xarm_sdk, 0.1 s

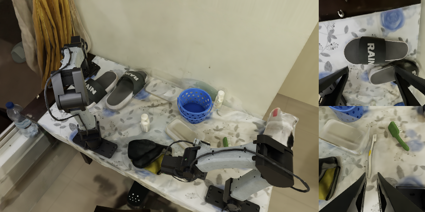R 71 -134 73, 58 1 -81, 3 -100 2, 26. L 217 473 136, 18 18 -97, 97 -20 14, 98. Camera -389 -185 1028, 55 25 -80, 42 -91 0
right.set_servo_cartesian([70.8, -133.6, 72.8, 178.9, -35.7, 2.6])
right.set_gripper_position(229)
left.set_servo_cartesian([217.4, 473.2, 135.7, 171.5, -11.9, 80.2])
left.set_gripper_position(850)

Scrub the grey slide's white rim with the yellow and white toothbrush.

right.set_servo_cartesian([76.6, -130.7, 83.9, 179.7, -41.9, 1.0])
right.set_gripper_position(234)
left.set_servo_cartesian([217.5, 473.2, 135.7, 171.5, -12.0, 80.2])
